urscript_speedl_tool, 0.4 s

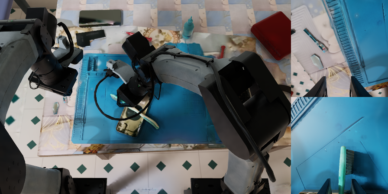R -70 691 260, -53 84 -14, 49 44 75, 23. L -223 616 264, 0 100 -1, 94 -1 -34, 28. Camera 717, 0 93 37, 100 0 0

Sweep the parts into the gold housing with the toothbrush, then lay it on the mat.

speedl(in_tool([0.000, 0.001, 0.001, 0.00, 0.00, 0.00]), a=5) # right
rq_move(255) # right
speedl(in_tool([0.000, 0.000, 0.000, 0.00, 0.00, 0.00]), a=5) # left
rq_move(183) # left
